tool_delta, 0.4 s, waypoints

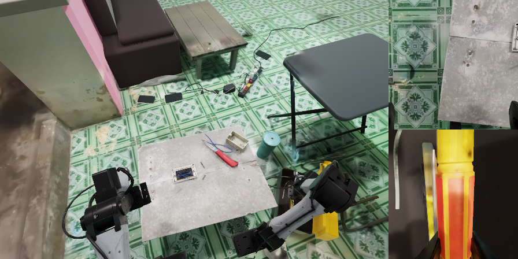R 559 1029 186, 40 92 -1, 88 -39 -26, 23. L -222 671 119, -11 94 32, 94 0 34, 98. Camera 893, 0 86 50, 100 0 0

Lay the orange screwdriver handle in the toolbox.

R478483546500495502477 L500500500500500500501
